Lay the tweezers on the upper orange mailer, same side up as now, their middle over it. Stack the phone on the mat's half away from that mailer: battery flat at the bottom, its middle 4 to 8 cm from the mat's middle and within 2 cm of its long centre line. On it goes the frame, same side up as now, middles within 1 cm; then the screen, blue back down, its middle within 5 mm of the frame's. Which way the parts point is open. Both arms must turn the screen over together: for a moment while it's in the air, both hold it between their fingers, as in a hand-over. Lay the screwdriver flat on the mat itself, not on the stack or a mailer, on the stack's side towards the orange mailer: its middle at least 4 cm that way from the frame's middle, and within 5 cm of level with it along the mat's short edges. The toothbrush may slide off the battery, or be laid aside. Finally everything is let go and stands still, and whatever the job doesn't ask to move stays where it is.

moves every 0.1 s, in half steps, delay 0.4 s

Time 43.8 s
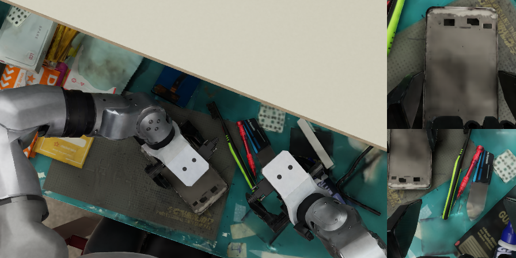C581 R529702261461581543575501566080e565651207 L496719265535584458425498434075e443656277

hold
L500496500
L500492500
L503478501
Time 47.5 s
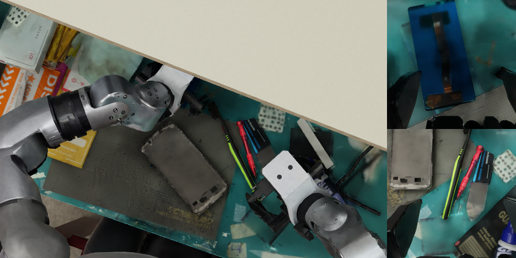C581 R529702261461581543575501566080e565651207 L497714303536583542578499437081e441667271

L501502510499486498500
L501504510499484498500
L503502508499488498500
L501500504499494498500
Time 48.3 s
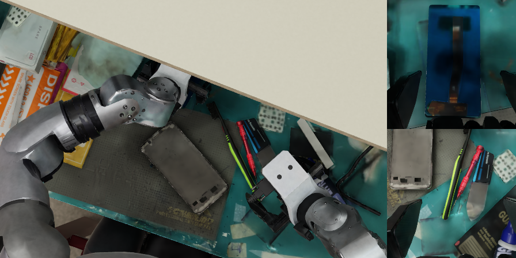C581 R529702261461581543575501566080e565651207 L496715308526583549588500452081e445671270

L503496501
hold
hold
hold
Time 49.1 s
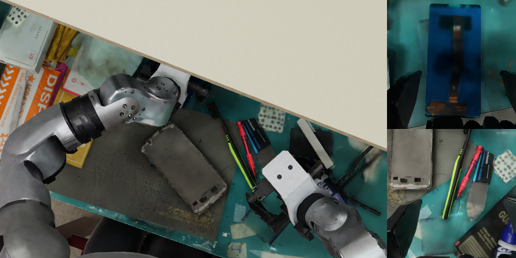C581 R529702261461581543575501566080e565651207 L496715308526583549588500453081e445671270

hold
L496504501
L492508501
L487512500
L484514501
L489510499
L493512498
L495516497
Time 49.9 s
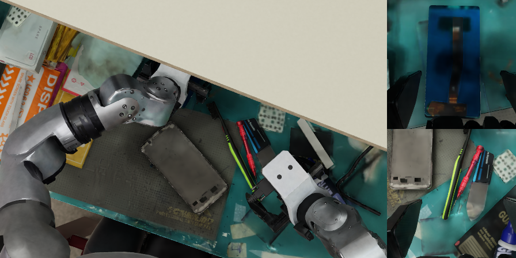C581 R529702261461581543575501566080e565651207 L495716308527583549588500453081e445672269

L496518499
L494520500
L495522497
L495520497
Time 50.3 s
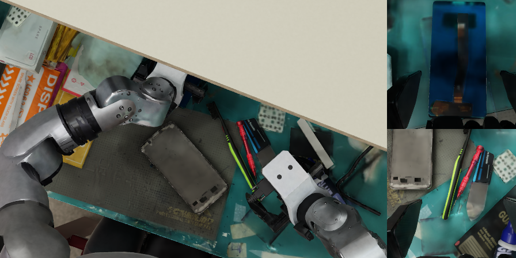C581 R529702261461581543575501566080e565651207 L495717308527582549588499452081e444672269

L495518497
L495516497
L495516497
L497516497
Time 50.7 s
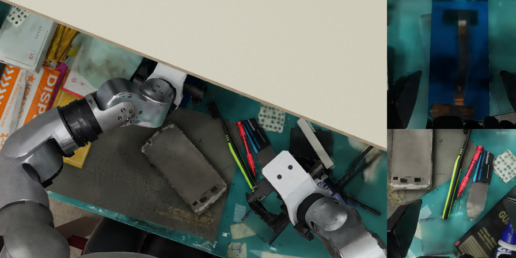C581 R529702261461581543575501566080e565651207 L495719308527582550588499452081e444673268

L495516497
L495516497
L495516497
L495514497
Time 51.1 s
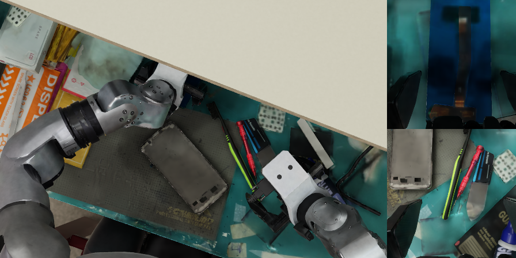C581 R529702261461581543575501566080e565651207 L495721308527582550588499452081e444673268

L495510497
L494510496
L494510496
L494510496
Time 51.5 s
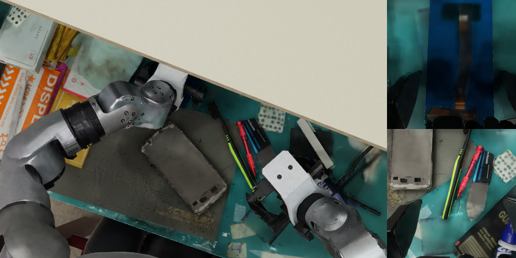C581 R529702261461581543575501566080e565651207 L495722308527582550588499453081e445673268

L494508496
L500500500500500500500
hold
hold
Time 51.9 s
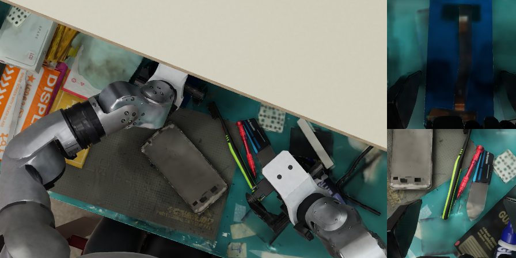C581 R529702261461581543575501566080e565651207 L495722309528582550588499453081e445673268

hold
L500504500
L500506500
L498506501500500500474
L497506499499500503474
L499506496499500503486
L496506495499500503487
L498506494498500501487
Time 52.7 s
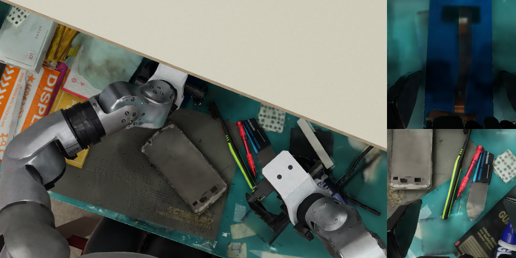C581 R529702261461581543575501566080e565651207 L495722309528581551588499453069e445673268

L498506494498500501487
R503496501500502506500 L498500494
R503490503499504511500 L498492494
R505480509497508524500 L498474494
R506472513496512533500 L499456496497500497490
R507468515496514539500 L505440496497502484490
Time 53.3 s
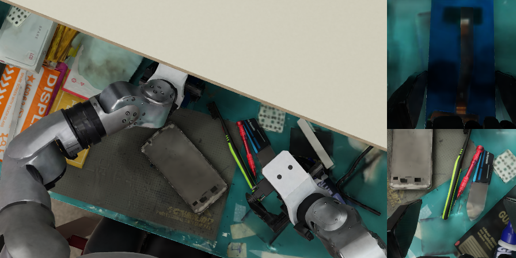C581 R529702261460581543575502566080e565650206 L495722309528582551588499453068e445673268

R506466517497514541500 L513434494498502475490
R504464520499514540500 L515436487496502463490
R504464520499514540500 L517442480494502456490
R500464519499514540500 L517440482494502451490
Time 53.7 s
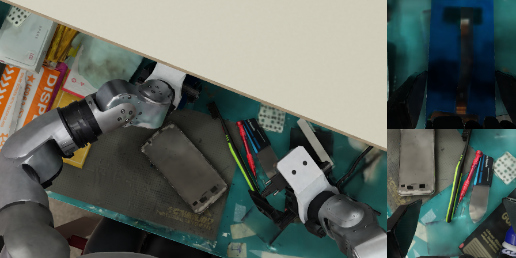C581 R530698262448573544578519560080e565649205 L494716308529582549588497453068e441672268

R498464520499514542500 L522436482494502449490e468514468
R492466521499514542500 L519436481496502449490e472518465
R490468522499514542500 L515436482496502449490
R486472521497514543500 L513436483499502452490
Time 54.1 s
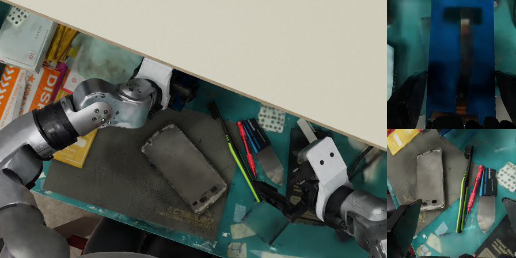C581 R530694264437562547576536554080e565650204 L494710305545577546585478453068e435672265

R483474520497514543500 L515438480498500450490
R479476520497512543500 L515442474496502451490
R478476518497512543500 L512442473496502451490
R478478518497512541500 L513444470496502451490e493526452
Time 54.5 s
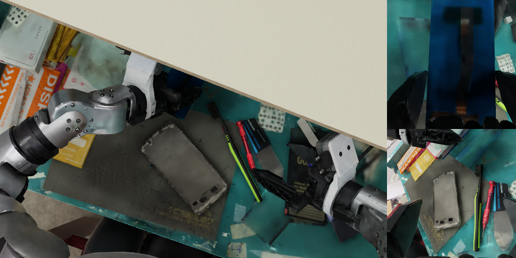C581 R528690268427546551568555548080e564653205 L495702300565564541576453454068e430674259

R478480518497512541500 L513448468494500451490e498530448
R477480520497512543500e480546504 L510450467495502453490
R477482520497512543500e476550504 L506454466496502455490
R478482518497512541500 L509454463493502454490
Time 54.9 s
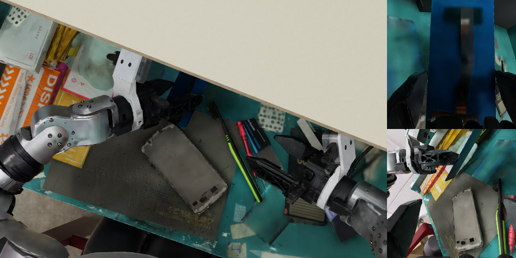C581 R523687271422528555555572542080e562659206 L497696294580546538559432457068e426676251

R480480517496512539500 L508456461493502454490
R478482518496510539500 L508458461491502454490e512520448
R480482517497510537500 L507462464493502458490e515520451
R485488511499508528500e470536499 L506470473496502470490
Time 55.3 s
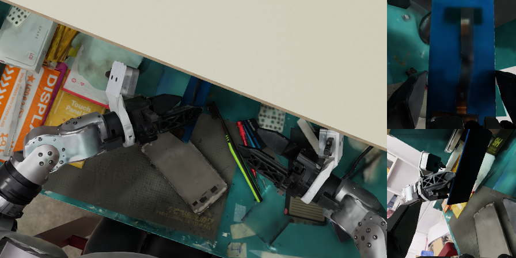C581 R517684274421509561538585537080e558666207 L498690288590525536539416462068e426681242

R485492507497506524500e468536498 L504476475499502477490
R490492508498506520500 L504476475497502478490
R494494506499504515500 L504478475495502478490
R491494503499502515500 L505480477496504480490
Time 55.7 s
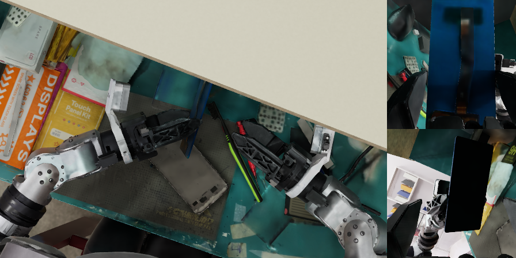C581 R513682277425493565520592533080e554672208 L499685282593505535518407466068e428683234

R491492503499502515500 L506482479496504482490
R491490503499502515500e472524499 L504484480497502484490
R491492503499502515500e468526498 L504486480497502484490e515508474
R492494501499502511500 L504486480497502484490e515508476
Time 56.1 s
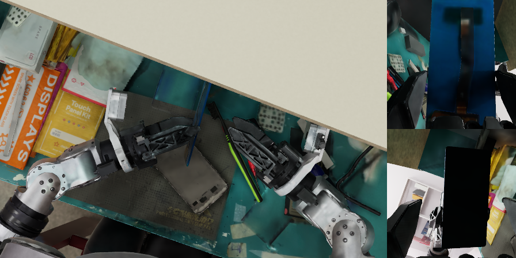C581 R512681278428487568513594532080e549677207 L499683279594496535508405468068e429684230

R496498499 L503488484499502490490
R493498498 L501494489
R492496496 L502492493
R492496496 L502492493
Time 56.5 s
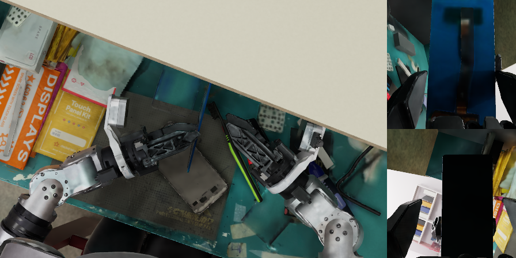C581 R510680280431481570505595531080e546680208 L500681277593488535499405470068e430685228

R492496496 L502492493
R494494496 L502494493
R495496497 L501494496
R495496497 L501496497
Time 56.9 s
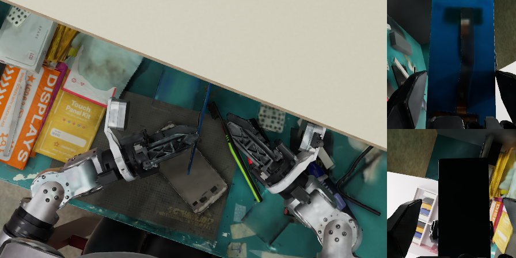C581 R510680280431482570505595530080e545680207 L500681277593488535499405470068e431685227

R497498499
hold
hold
hold
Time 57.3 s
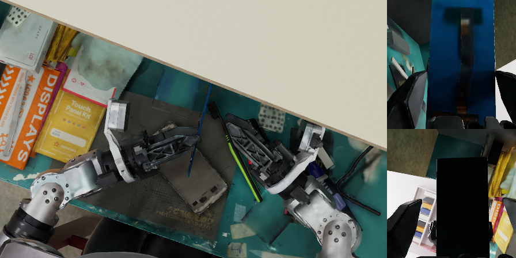C581 R510680279431481570505595531080e545680207 L500681276593487534498405470068e431685226

hold
R489502499
R479506499
R481506500
R482506502499500496500
R482506504e475514502
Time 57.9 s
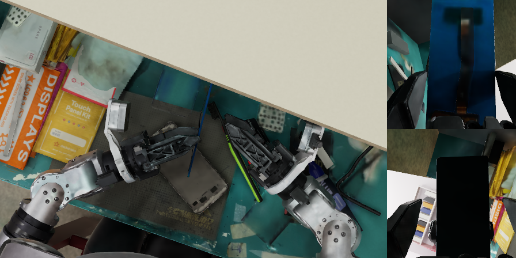C581 R509679279431480569504595531080e545681207 L500681276593487534498405470068e431685226

R480504502e471516501
R488504502
R492504503
R486504502
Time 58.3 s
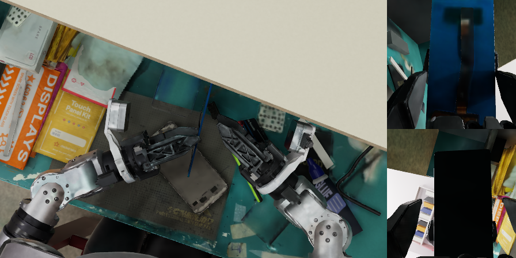C581 R505680279431480569503595530080e542682207 L500681276593487534497405470068e431685226

R484502503
R488502502
R492504501499500498474
R496504499497500499474e489506499
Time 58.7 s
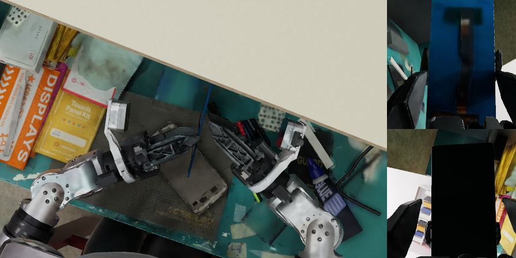C581 R503680280431480569504595531080e539684208 L500681276593487534497405470068e431685226

R496502499500500500486
R497502499499500498487
R497502499499500498487
R497502497499500498487
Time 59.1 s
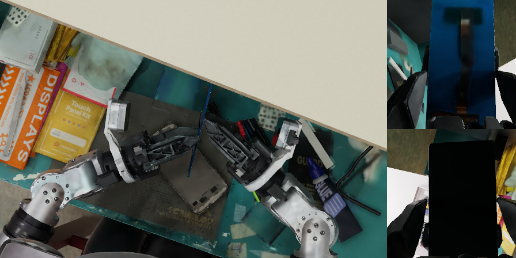C581 R502680280431481570504595530068e538684208 L500680276593486534497405470068e431685226

hold
hold
hold
hold
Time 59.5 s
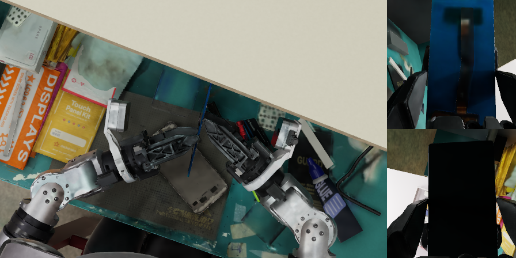C581 R502680280431481570504595530068e537685208 L500680276593486534497405470068e431685226

L500502500500500500514
L500502500500500500514
L500500500500500500509
R503496503
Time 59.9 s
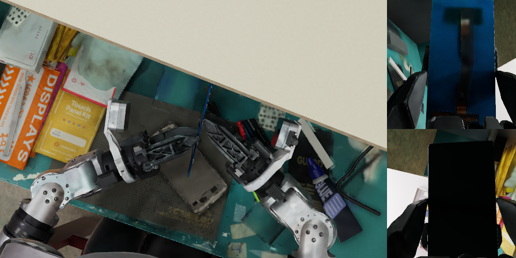C581 R502680280432481571505595530068e537685208 L500680276593486534497405470068e431685226

R503496503
R503496501
L492498501
L484498503
